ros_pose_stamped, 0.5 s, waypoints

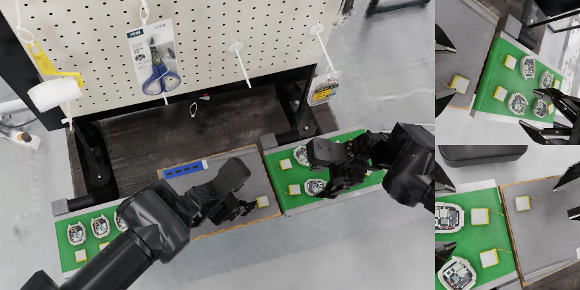R 468 -266 165, 8 41 -91, 98 -19 0, 57. L 478 -84 170, 23 -66 -72, -93 -36 3, 42. Camera 161 56 1198, 40 -10 -91, -25 -97 0
right_pose: {position: {x: 0.4679, y: -0.2658, z: 0.1649}, orientation: {x: -0.755, y: -0.620, z: -0.166, w: 0.137}}
right_gripper: {position: 0.0566}
left_pose: {position: {x: 0.4778, y: -0.0841, z: 0.1699}, orientation: {x: 0.766, y: -0.520, z: 0.302, w: 0.226}}
left_gripper: {position: 0.0422}

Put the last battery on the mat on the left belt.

right_pose: {position: {x: 0.4680, y: -0.2657, z: 0.1649}, orientation: {x: -0.754, y: -0.620, z: -0.166, w: 0.137}}
right_gripper: {position: 0.0574}
left_pose: {position: {x: 0.4694, y: -0.1365, z: 0.1620}, orientation: {x: 0.681, y: -0.625, z: 0.282, w: 0.258}}
left_gripper: {position: 0.0414}
